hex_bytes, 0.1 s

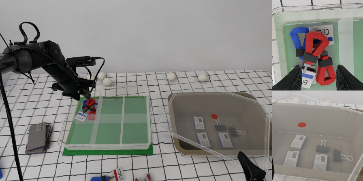R 293 401 163, -10 33 94, 99 -3 12, 100. L -203 453 407, 15 97 21, 99 -14 -6, 35. Camera 546, -2 73 69, 100 3 0

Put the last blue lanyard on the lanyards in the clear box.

80080080080080080000079D83C7DF7F87F187A97A
